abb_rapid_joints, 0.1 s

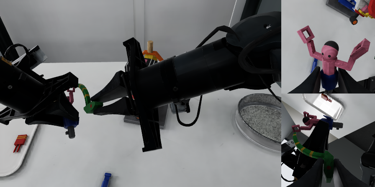R joints 38 80 -58 68 43 58, 217 39 262, 12 87 -48, -85 -17 -50, 12. L joints -16 74 -56 -29 56 -11, 255 124 195, 22 -46 -86, 6 -87 48, 23. Camera -2 -21 470, 76 1 -65, 0 -100 -1
T_ROB_R: MoveAbsJ [37.7,80.0,-57.7,68.2,42.6,58.2], vmax, fine, tool0;
T_ROB_R: g_MoveTo 12.4;
T_ROB_L: MoveAbsJ [-16.5,74.2,-56.2,-28.7,56.0,-11.4], vmax, fine, tool0;
T_ROB_L: g_MoveTo 22.9;

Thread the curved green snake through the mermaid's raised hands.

T_ROB_R: g_MoveTo 0.0;
T_ROB_L: MoveAbsJ [-17.2,73.4,-56.1,-29.0,56.0,-12.5], vmax, fine, tool0;
T_ROB_L: g_MoveTo 0.0;
